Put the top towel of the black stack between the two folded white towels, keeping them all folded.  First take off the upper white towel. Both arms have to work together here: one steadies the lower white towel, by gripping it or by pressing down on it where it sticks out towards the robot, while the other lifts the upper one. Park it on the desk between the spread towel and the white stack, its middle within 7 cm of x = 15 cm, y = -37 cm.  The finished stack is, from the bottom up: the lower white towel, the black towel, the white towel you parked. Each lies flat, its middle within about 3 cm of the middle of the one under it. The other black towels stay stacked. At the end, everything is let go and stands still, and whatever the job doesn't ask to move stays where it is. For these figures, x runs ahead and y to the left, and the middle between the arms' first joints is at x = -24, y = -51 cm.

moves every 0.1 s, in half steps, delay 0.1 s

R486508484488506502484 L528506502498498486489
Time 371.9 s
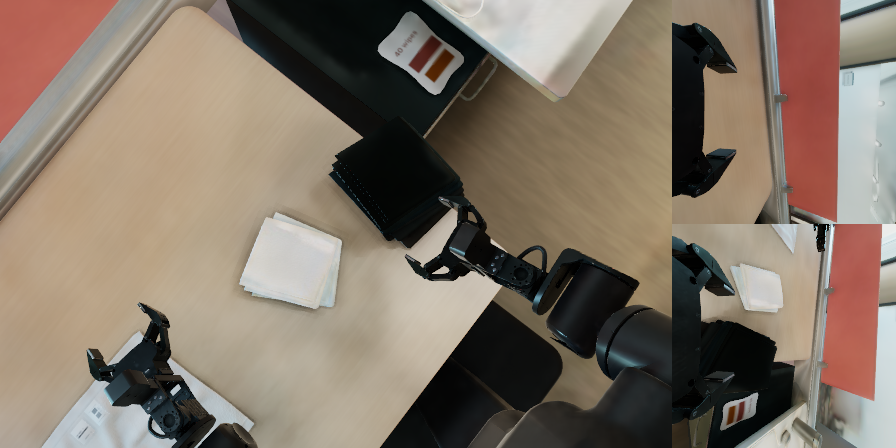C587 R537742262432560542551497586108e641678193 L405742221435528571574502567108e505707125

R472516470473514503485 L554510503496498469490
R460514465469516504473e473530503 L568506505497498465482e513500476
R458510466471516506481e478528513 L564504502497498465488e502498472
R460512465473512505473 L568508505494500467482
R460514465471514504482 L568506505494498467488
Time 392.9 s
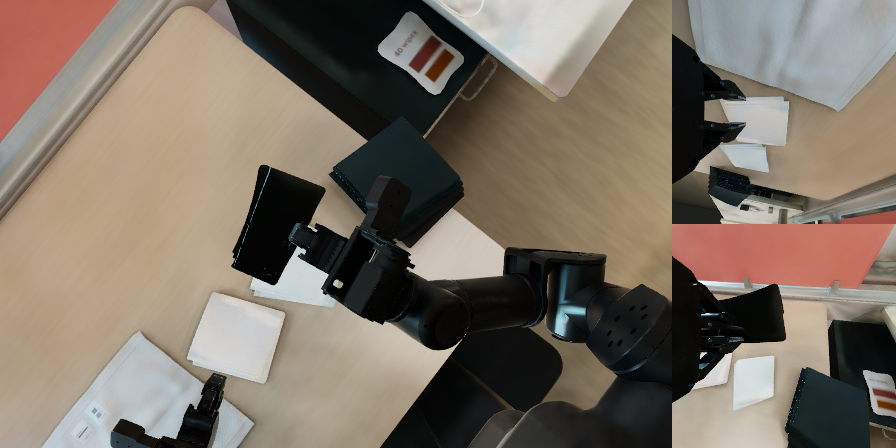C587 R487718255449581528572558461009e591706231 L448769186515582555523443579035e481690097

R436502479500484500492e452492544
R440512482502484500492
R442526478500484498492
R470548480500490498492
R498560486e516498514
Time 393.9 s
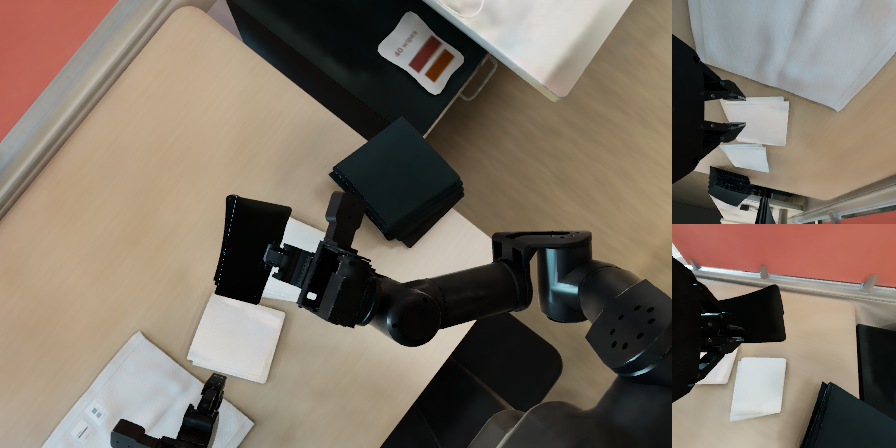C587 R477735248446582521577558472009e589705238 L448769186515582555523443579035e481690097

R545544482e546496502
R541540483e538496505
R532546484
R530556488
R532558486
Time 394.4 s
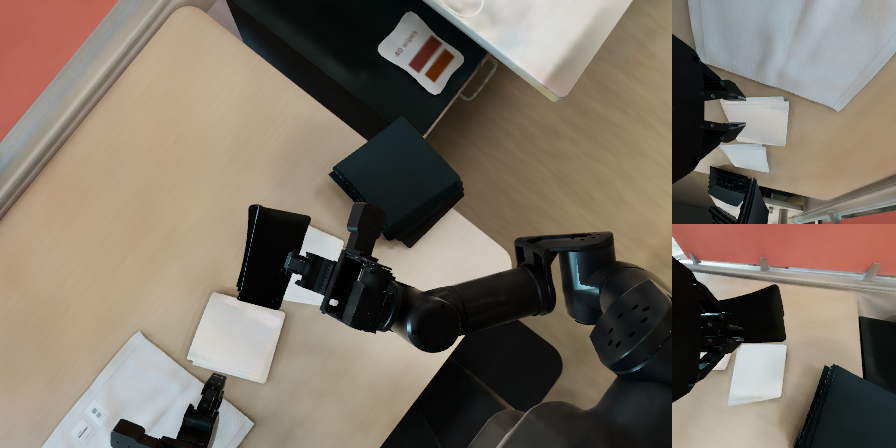C587 R485745244445581521576559472009e598705237 L448769186515582555523443579035e481690097

R528556490
R523564491
R523558491
R530552488499500494492
R538556485499500494492
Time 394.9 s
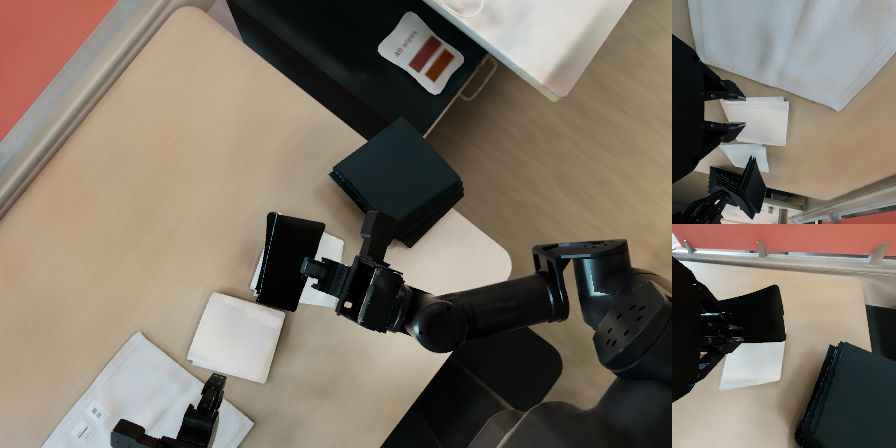C587 R490759242446582521577558471009e603704234 L448769186515582555523443579035e481690097

R530542488
R536536487495500491492
R543538483496500487492
R546550484491500475492
R540552485488498468492
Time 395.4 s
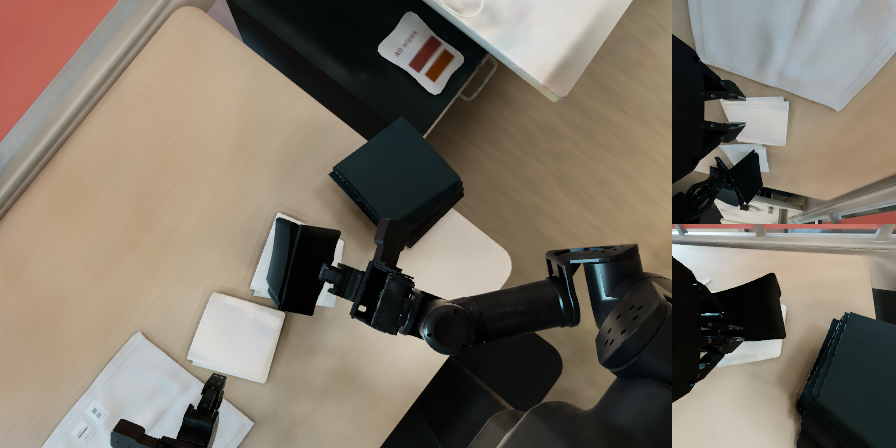C587 R500770239454587517582549469009e606704233 L448769186515582555523443579035e481690097

R525546491488498468492
R525546493488500466492
R510524499494500481514
R498504502
R498498500500500500507
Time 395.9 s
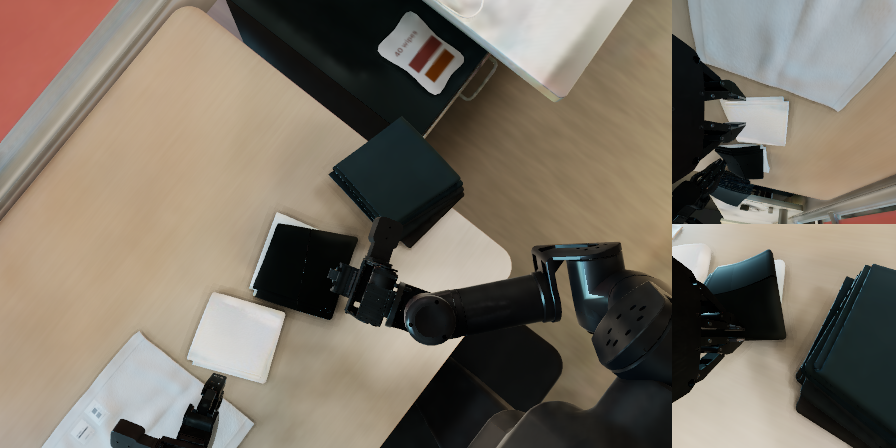C587 R507779236476597509591526466015e601705233 L448769186515582555523443579035e481690097

R500496498
R504480499505500511510
R508466497510500519510
R523456493509500523518
R530450490509498525513
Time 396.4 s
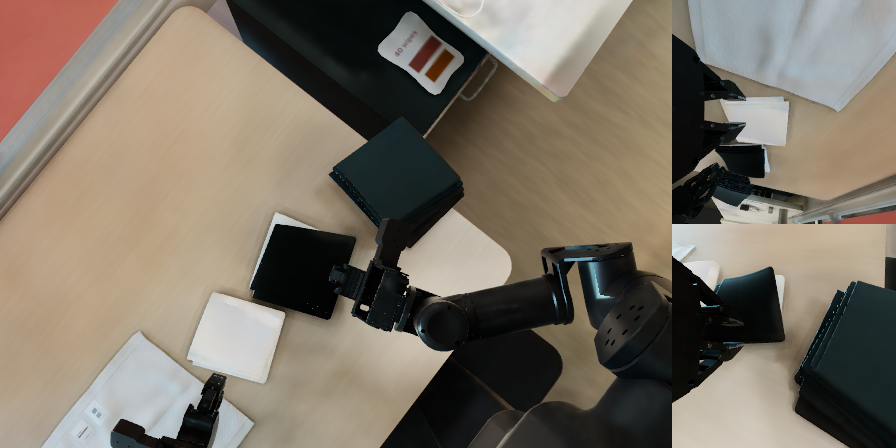C587 R506773237466593513587537467029e607703233 L448769186515582555523443579035e481690097

R549444496507498521508
R563440500506500517500
R572436505506500515500
R576436504506500515500
R548464502503500508500e558460504
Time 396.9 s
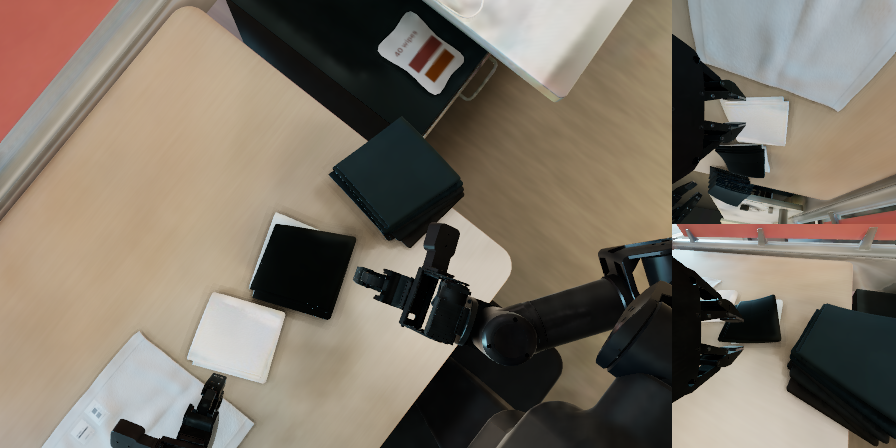C587 R519757237448583520578555471039e626695236 L448769186515582555523443579035e481690097

R521494497e521486493
hold
hold
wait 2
L503522508500498498500
L504546515500494498500
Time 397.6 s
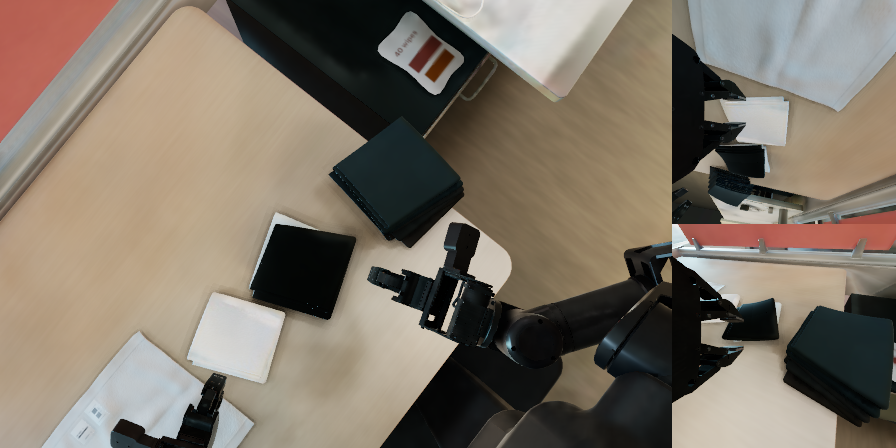C587 R523754237447582520577557471039e633690236 L448769186515582555523443579035e481690098

L509550521
L509544521500496500500
L505528523
L507514523
L501506510502500500489
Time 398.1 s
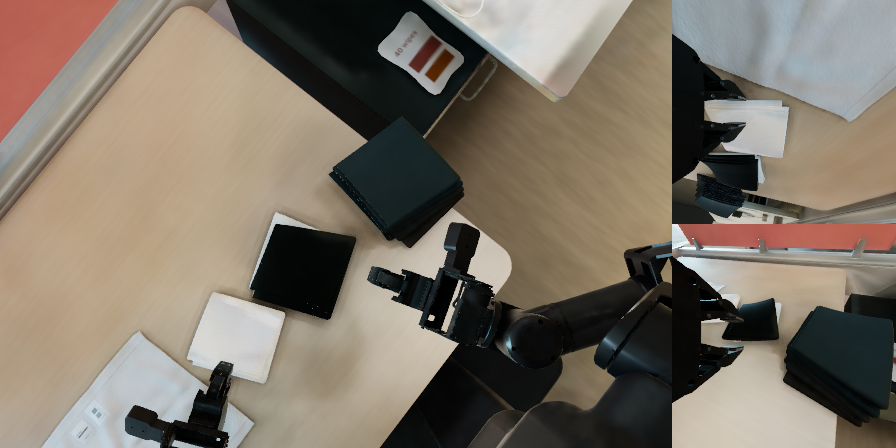C587 R523754237447582520577557471039e633690236 L449780191514582555520443580035e482694103

L499506496500500500489
L496508487500500500480
L496508487500500500486
L499508490498500500479
L501506494500500500485
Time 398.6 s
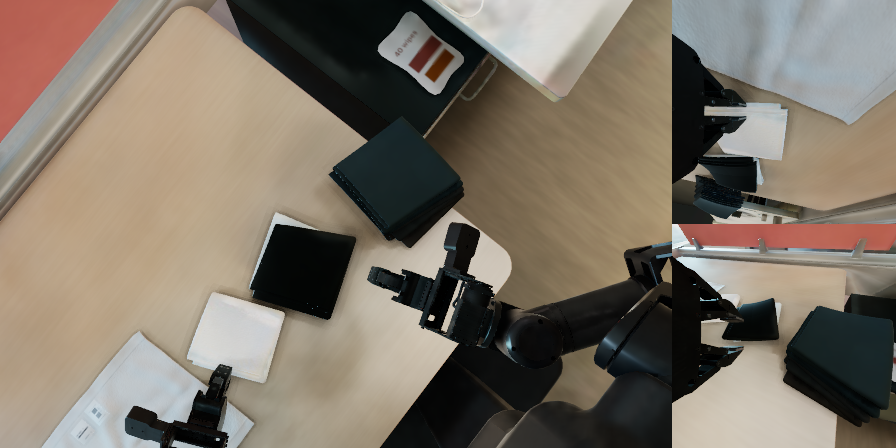C587 R523754237447582520577557471039e633690236 L448781189514582556520443580009e482694103

L501504496500500500491
L501504496500500500491
L502470498498500500491
L502438498
L497406504
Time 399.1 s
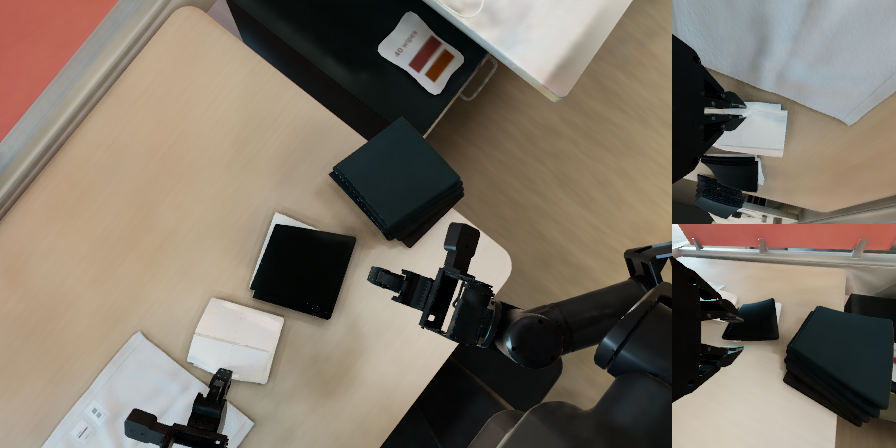C587 R523754237447582520577557471039e633690236 L449777188514582555519443580009e482693101

L498396502
L498388502
L498386502
L498386502
L498388502
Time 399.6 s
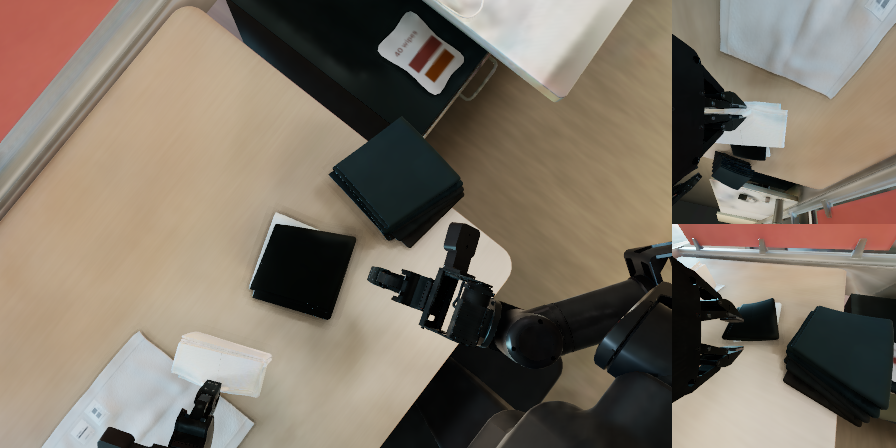C587 R523754237447582520577557471039e633690236 L449750188514582555519443580009e482688093

L498388502
L498386502
L498432502
L498480502
hold
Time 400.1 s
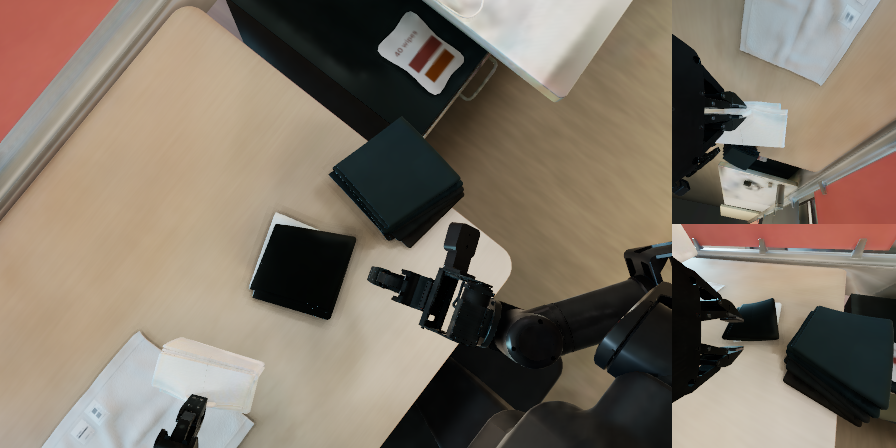C587 R523754237447582520577557471039e633690236 L448727188514582555520443580009e479681088

hold
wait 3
L517500526
L532500551
L542496566
L528496546
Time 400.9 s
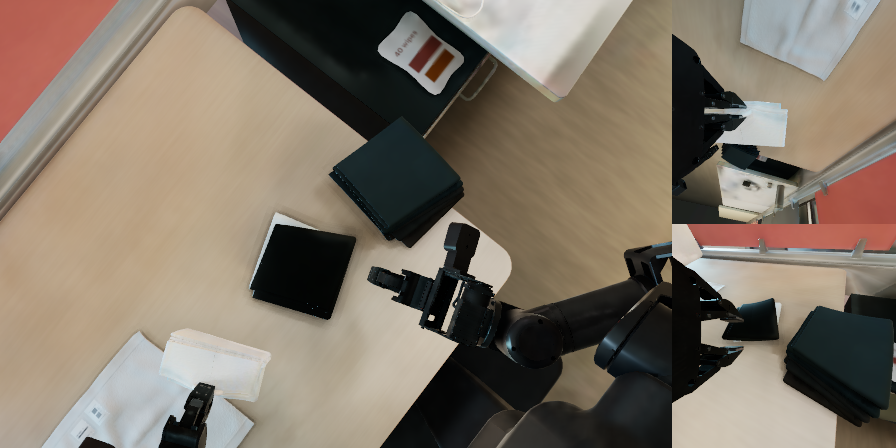C587 R523754237447582520577557471039e633690236 L452728195513583555519444580009e479685091

L528494546
L531498555
L542496566
L528496546
L528494546
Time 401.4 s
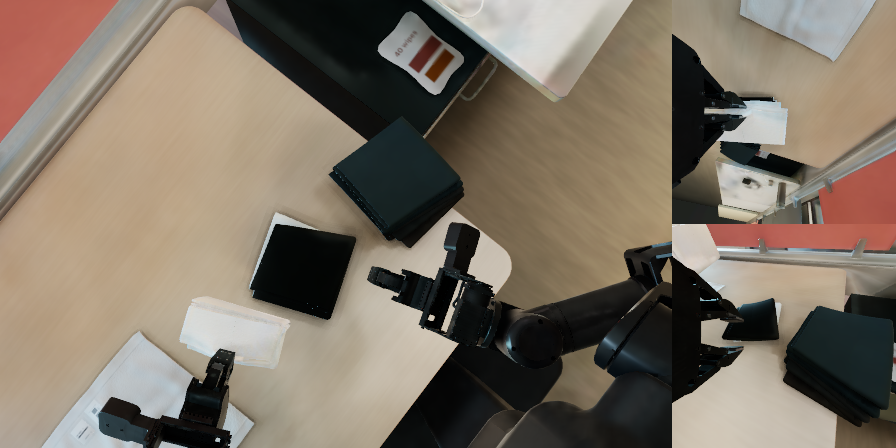C587 R523754237447582520577557471039e633690236 L460727208514582555519443580009e481691101

L531496555e495514538
L542496566e494514544
L528496544
L528496544
L531498555
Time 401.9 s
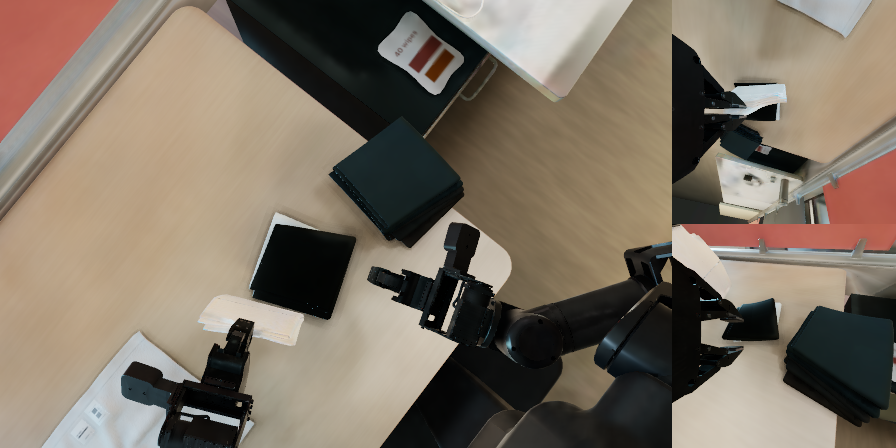C587 R523754237447582520577557471039e633690236 L467727220513582555519443580009e481695110

L542498566
L527498544e492502531
L527498544e488500531
L529500552
L542498564
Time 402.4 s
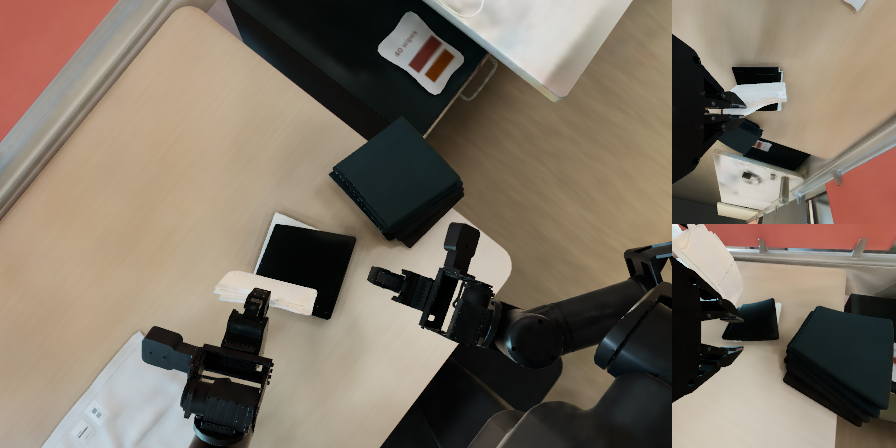C587 R523754237447582520577557471039e633690236 L475727233513582555519443580009e481698120

L527498544
L527498544
L531502555e496498544
L542500564e493496552
L523500537
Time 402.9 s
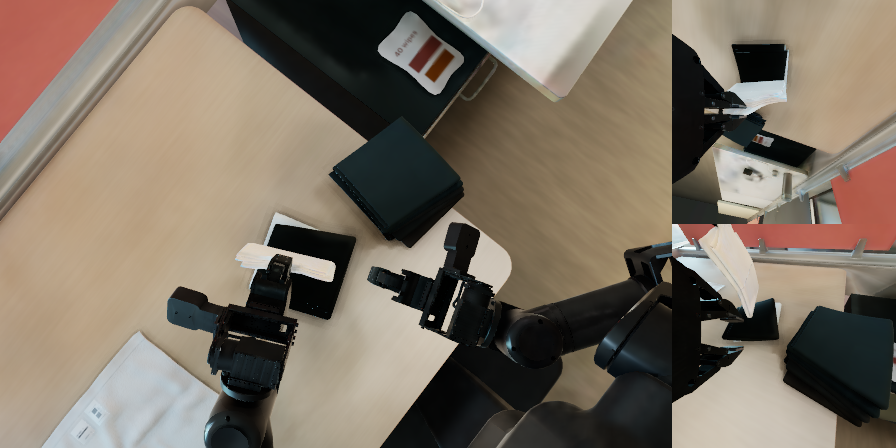C587 R523754237447582520577557471039e633690236 L483727246514582555519443580009e483700132

L525508538
L530518550
L529512538e492492529
L508532499e481492489
L491556473
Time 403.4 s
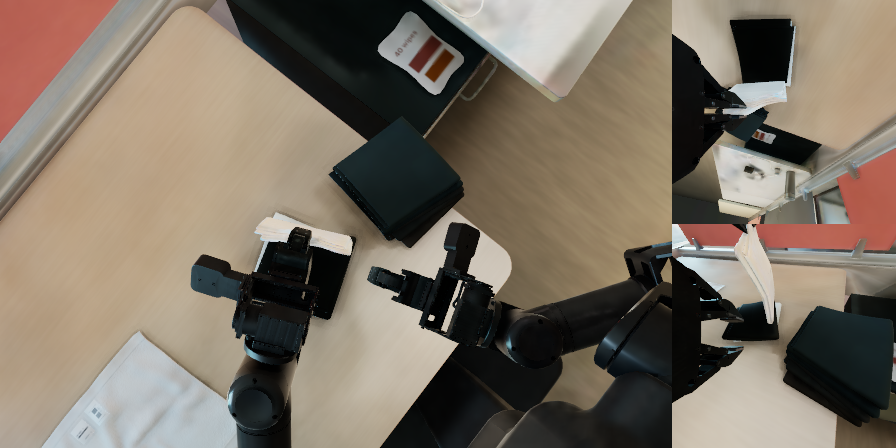C587 R523754237447582520577557471039e633690236 L490730255514582556520442579009e483699139

L495546475
L495538465
L490540454
L488538456
L493542465
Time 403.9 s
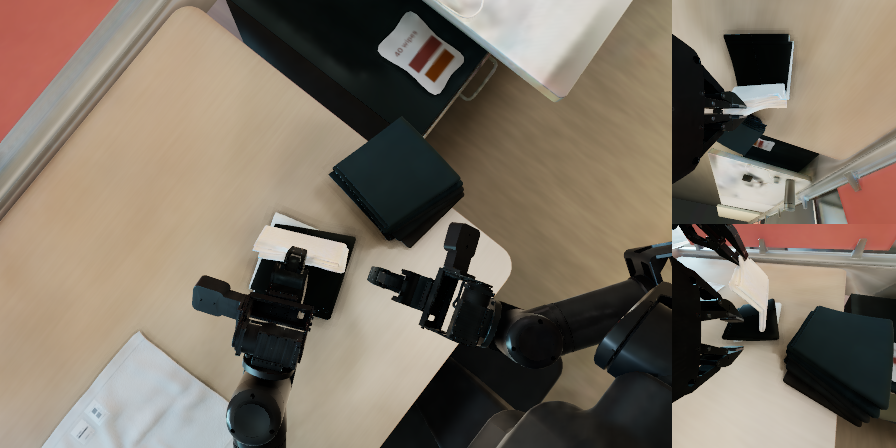C587 R523754237447582520577557471039e633690236 L488740247514582555520443580009e482699131

L493552465
L492552467
L493556473
L495564475
L497558475
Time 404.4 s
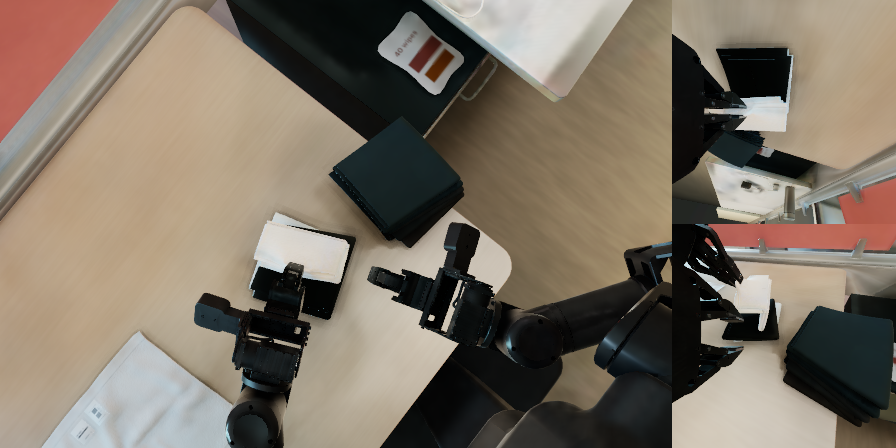C587 R523754237447582520577557471039e633690236 L486752240513582556520442579009e482699124

L495550465494500499491
L490552454492500501491
L491538464494500501491
L496530471486500502491
L494534467477500505491
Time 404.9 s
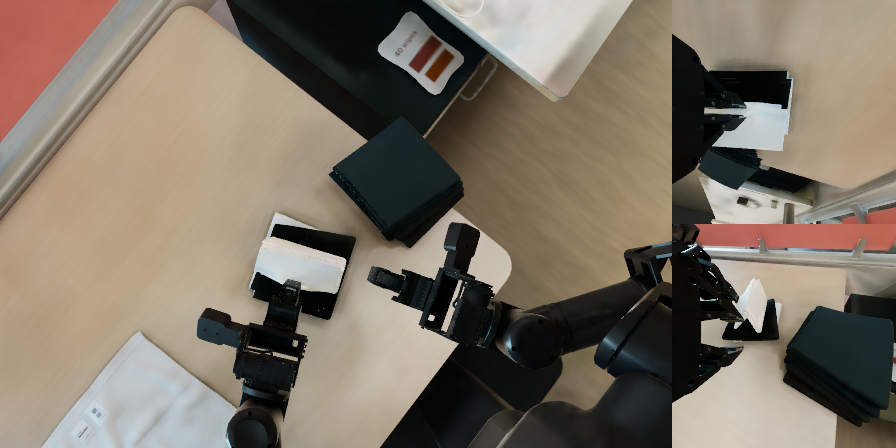C587 R523754237447582520577557471039e633690236 L484764231512586550520449584009e482699121

L494536471471500508491
L495536477466500510491
L496534483465500507491
L494536483465500507491
L496522487479500505514
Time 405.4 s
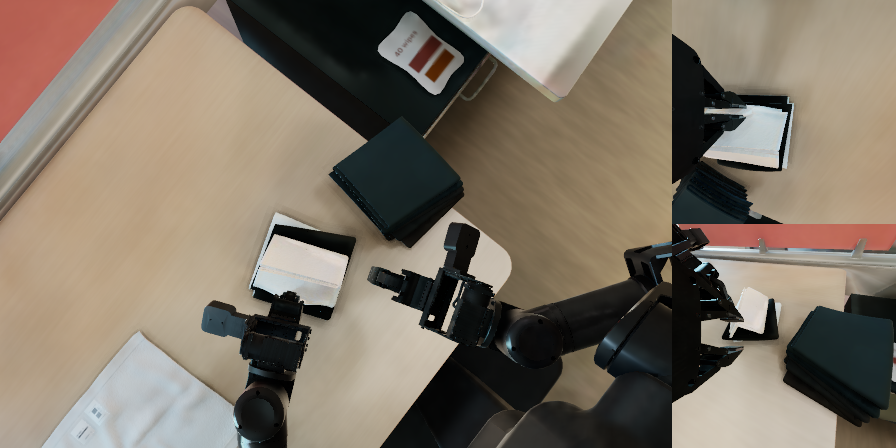C587 R523754237447582520577557471039e633690236 L483772225506597525523474594009e483700127

L497510492492500503500
L498500498498500500507
L498498502
L499480496510500497507
L497464492521500495508
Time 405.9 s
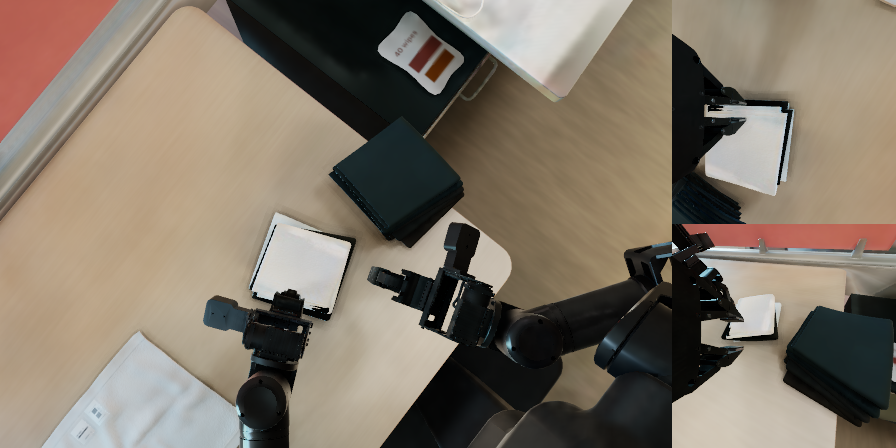C587 R523754237447582520577557471039e633690236 L482773224505598520523479595020e482699129

L492452481527500493514
L495444477531500492510
L491432464529500494507
L490424456525500493500
L488416452527500493500
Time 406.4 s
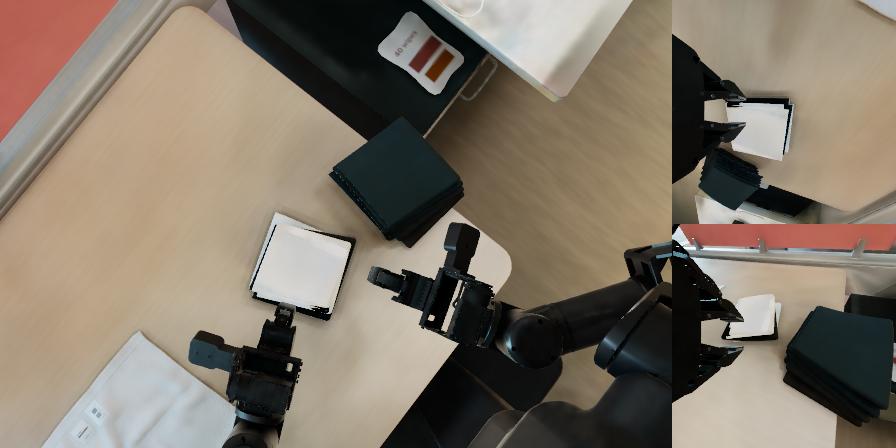C587 R523754237447582520577557471039e633690236 L481759219511589544521455587035e480695111

L488416450527500495500
L492452467514500498500
L497488490
L502498500
L502498500
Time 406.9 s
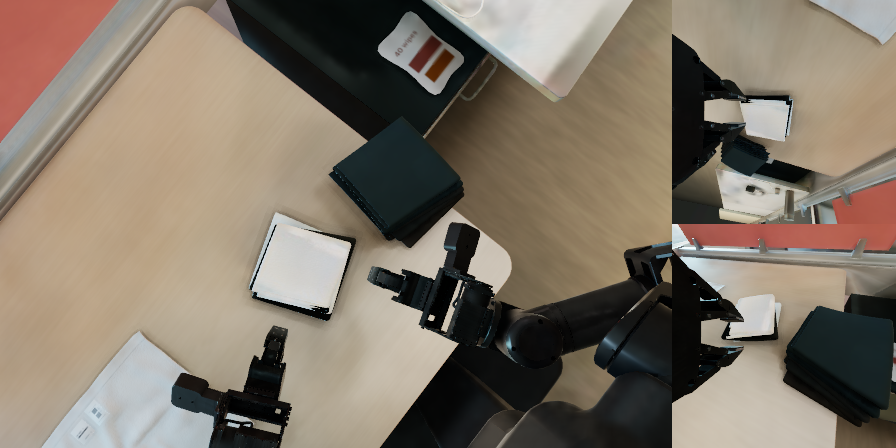C587 R523754237447582520577557471039e633690236 L479746211513582556519443580035e478687096

hold
hold
hold
hold
hold
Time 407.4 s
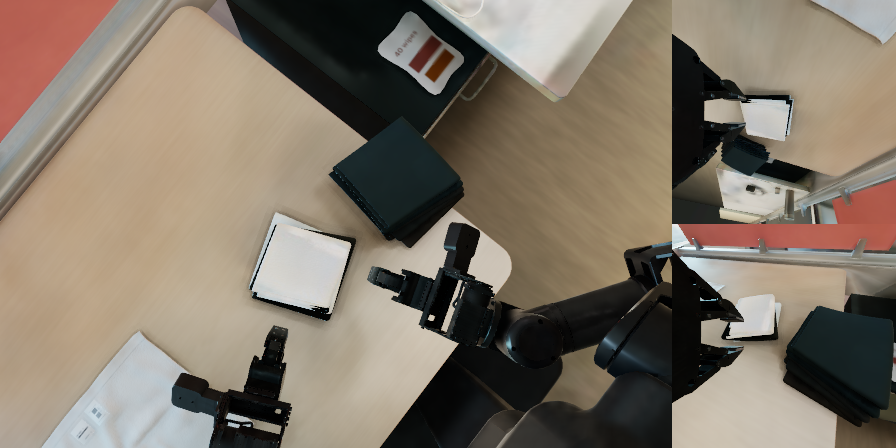C587 R523754237447582520577557471039e633690236 L479746211513582556519442579035e478687096

hold
hold
hold
hold
hold
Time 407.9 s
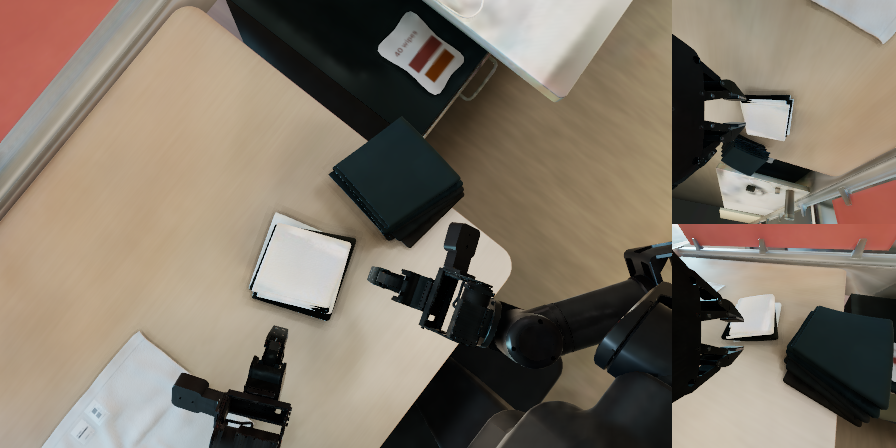C587 R523754237447582520577557471039e633690236 L479746211514582556519442579035e478687096

done
